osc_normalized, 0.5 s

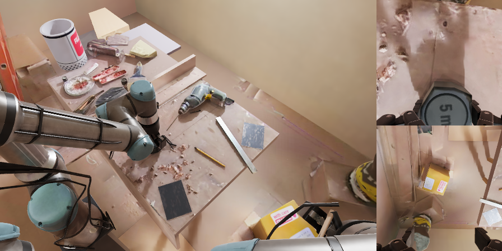R 375 -288 412, 47 0 -88, -1 100 -1, 88. L 381 311 24, -1 0 -100, -12 99 0, 67. Camera 122 -180 852, 41 44 -79, 73 -68 0

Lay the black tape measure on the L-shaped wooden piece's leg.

[0.000, 0.000, 0.000, 0.000, 0.000, 0.000, -1.00, -0.001, 0.004, 0.306, -0.008, 0.000, 0.000, 0.37]
